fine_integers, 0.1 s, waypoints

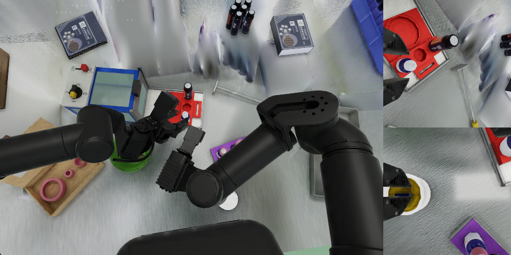R 230 18 68, 6 -4 -100, -48 -88 0, 15. L 410 26 126, 47 -43 -77, -67 -74 0, 39. Camera 176 -2 830, 27 -1 -96, -5 -100 0
22997,1790,6773,30196,-7783,1040,1497,41032,2645,12615,25547,-9842,9285,3879

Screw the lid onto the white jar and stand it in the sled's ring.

22525,830,9513,30231,-7690,1096,3036,39933,2867,12862,25563,-9844,9270,3982
